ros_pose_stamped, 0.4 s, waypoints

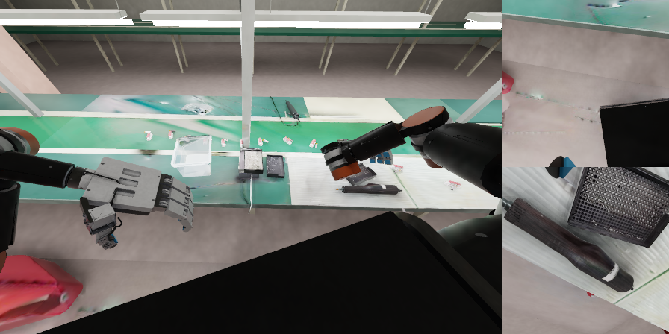R 478 -663 70, -57 7 -82, 29 95 -12, 139, tips -101 -33 150, -162 -198 129, -133 -217 126, -103 -234 125. L 367 205 269, 6 50 -86, 40 -81 -44, 134, tips -104 39 146, -151 196 132, -122 214 131, -90 226 131. Base. Head -17 49. Camera 128 -19 696, 62 -19 -76, -30 -95 0
right_pose: {position: {x: 0.4781, y: -0.6632, z: 0.0699}, orientation: {x: -0.160, y: -0.941, z: 0.012, w: 0.299}}
right_gripper: {position: 0.1390}
right_thumb: {thumb_x: -0.1012, thumb_y: -0.0333, thumb_z: 0.1497}
right_index: {index_x: -0.1621, index_y: -0.1982, index_z: 0.1289}
right_middle: {middle_x: -0.1333, middle_y: -0.2169, middle_z: 0.1258}
right_ring: {ring_x: -0.1032, ring_y: -0.2338, ring_z: 0.1248}
left_pose: {position: {x: 0.3665, y: 0.2045, z: 0.2689}, orientation: {x: -0.946, y: -0.190, z: -0.083, w: 0.247}}
left_gripper: {position: 0.1345}
left_thumb: {thumb_x: -0.1035, thumb_y: 0.0389, thumb_z: 0.1464}
left_index: {index_x: -0.1512, index_y: 0.1962, index_z: 0.1324}
left_middle: {middle_x: -0.1220, middle_y: 0.2137, middle_z: 0.1309}
left_ring: {ring_x: -0.0897, ring_y: 0.2259, ring_z: 0.1312}
base: {forward: 0.0000, left: 0.0000, turn_left: 0.000}
head: {pan: -0.298, tilt: 0.851}

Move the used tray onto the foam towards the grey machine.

right_pose: {position: {x: 0.4608, y: -0.6670, z: 0.0435}, orientation: {x: -0.172, y: -0.938, z: 0.008, w: 0.300}}
right_gripper: {position: 0.1418}
right_thumb: {thumb_x: -0.1008, thumb_y: -0.0336, thumb_z: 0.1496}
right_index: {index_x: -0.1620, index_y: -0.1982, index_z: 0.1290}
right_middle: {middle_x: -0.1332, middle_y: -0.2168, middle_z: 0.1258}
right_ring: {ring_x: -0.1031, ring_y: -0.2336, ring_z: 0.1249}
left_pose: {position: {x: 0.3663, y: 0.2045, z: 0.2687}, orientation: {x: -0.947, y: -0.190, z: -0.083, w: 0.247}}
left_gripper: {position: 0.1361}
left_thumb: {thumb_x: -0.1034, thumb_y: 0.0393, thumb_z: 0.1463}
left_index: {index_x: -0.1506, index_y: 0.1953, index_z: 0.1329}
left_middle: {middle_x: -0.1215, middle_y: 0.2130, middle_z: 0.1314}
left_ring: {ring_x: -0.0892, ring_y: 0.2251, ring_z: 0.1315}
head: {pan: -0.296, tilt: 0.849}
